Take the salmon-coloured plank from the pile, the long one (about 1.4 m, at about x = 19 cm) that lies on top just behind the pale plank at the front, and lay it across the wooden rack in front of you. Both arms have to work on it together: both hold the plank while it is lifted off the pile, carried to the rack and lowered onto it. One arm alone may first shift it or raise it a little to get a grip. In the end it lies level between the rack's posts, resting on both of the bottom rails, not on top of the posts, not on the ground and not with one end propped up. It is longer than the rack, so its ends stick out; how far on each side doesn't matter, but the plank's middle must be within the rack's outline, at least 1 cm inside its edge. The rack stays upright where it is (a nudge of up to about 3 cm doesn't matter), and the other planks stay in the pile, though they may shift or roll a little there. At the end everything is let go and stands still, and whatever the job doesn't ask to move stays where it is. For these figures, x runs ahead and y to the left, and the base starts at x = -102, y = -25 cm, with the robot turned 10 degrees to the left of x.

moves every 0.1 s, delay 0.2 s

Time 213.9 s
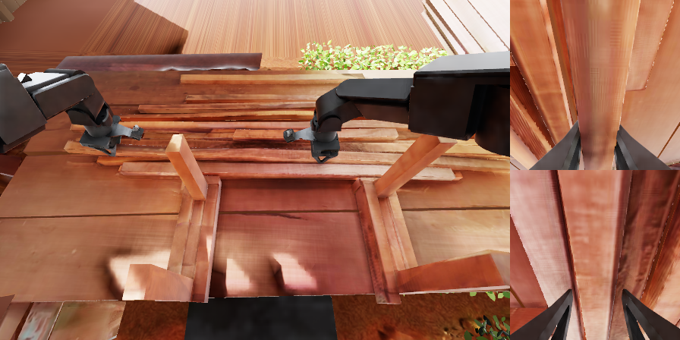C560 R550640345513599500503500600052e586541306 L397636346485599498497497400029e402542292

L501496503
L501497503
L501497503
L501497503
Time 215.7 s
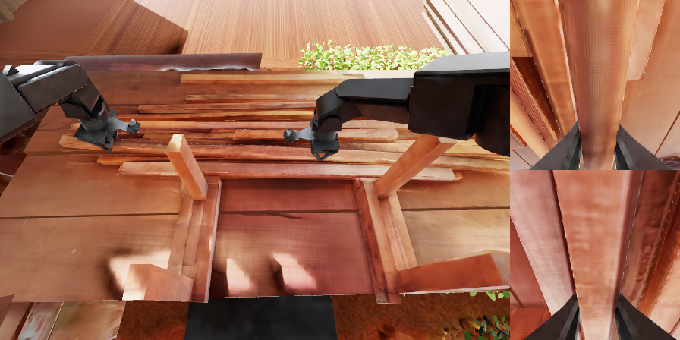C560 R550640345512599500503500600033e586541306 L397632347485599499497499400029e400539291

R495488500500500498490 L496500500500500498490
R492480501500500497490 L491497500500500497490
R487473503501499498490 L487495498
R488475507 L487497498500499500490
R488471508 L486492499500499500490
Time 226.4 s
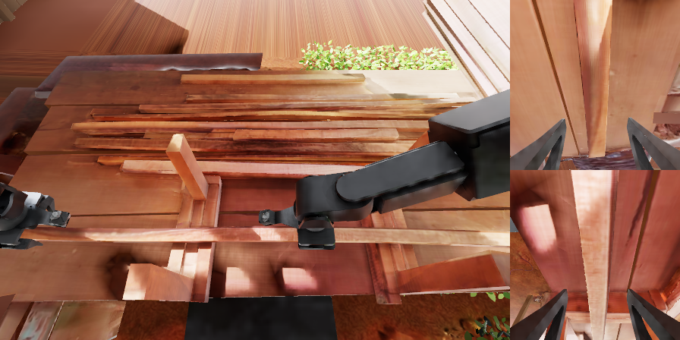C560 R535625285522597501504498600062e593544302 L381628286491600500496499400063e370517248

R499490498e498488504 L500489504503498499500
R500498498e496492504 L500497501
R501497500 L500498500
R498498497 L498498500
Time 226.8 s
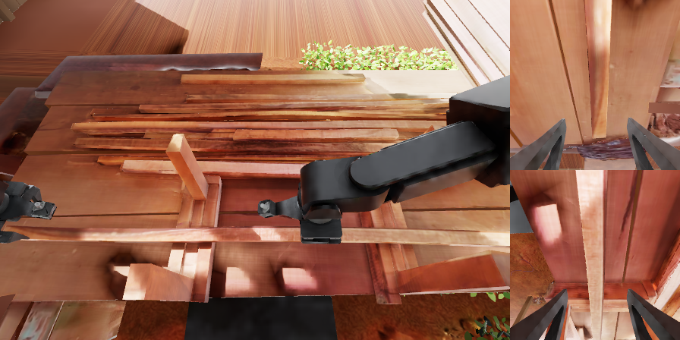C560 R535617286520598502504497600062e595538303 L382620287492600501496501400063e368513242

R498498496 L498498500
R498499497 L497498500
L498498501
L499499502
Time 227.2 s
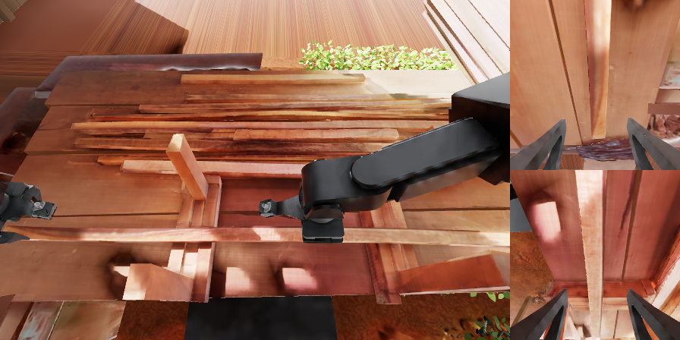C560 R535616286520598502503497600062e594537304 L382619286492600501497501400063e368513242

hold
hold
hold
hold
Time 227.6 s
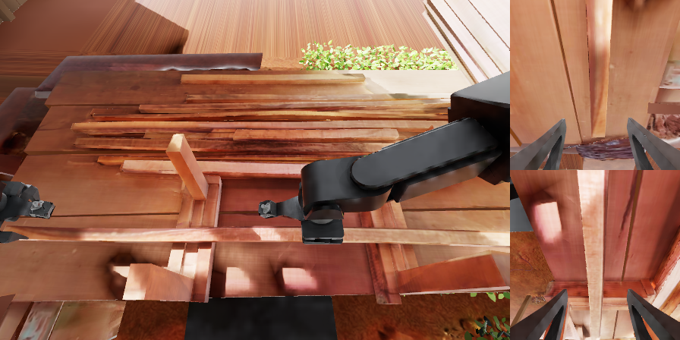C560 R535616286520598502503497600062e594537304 L382619287493600502498501400063e368513241

hold
hold
hold
hold
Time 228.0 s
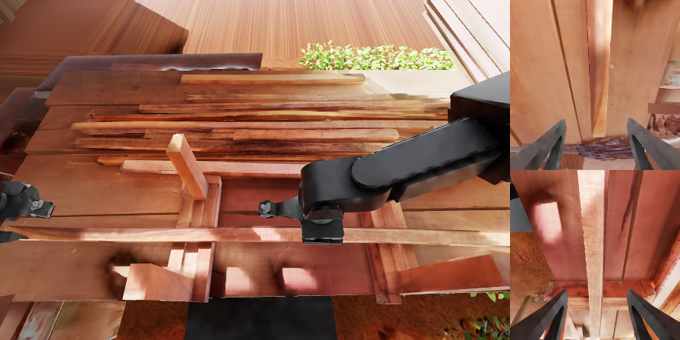C560 R535616286520598502503497600062e594537304 L382619287493600502498502400063e368513241

hold
hold
hold
hold
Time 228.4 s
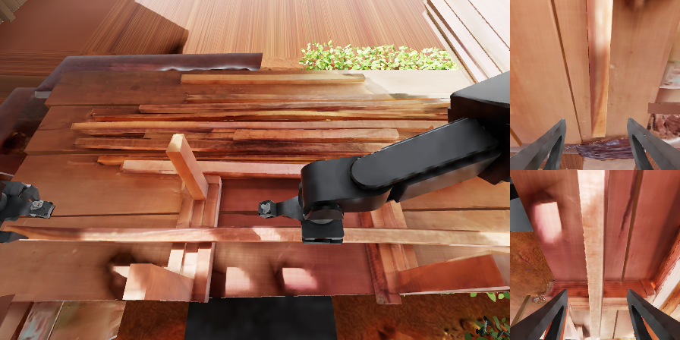C560 R535616285520598502503497600062e594537304 L382619287493600502498502400063e368513241

hold
hold
hold
hold
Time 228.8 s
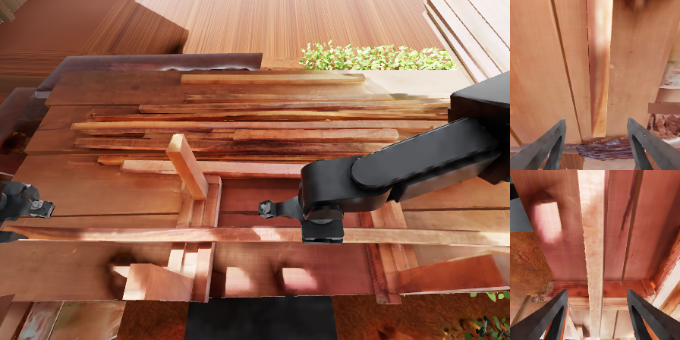C560 R535616285520598502503497600062e594537304 L382619287493600502498502400063e368513241

done
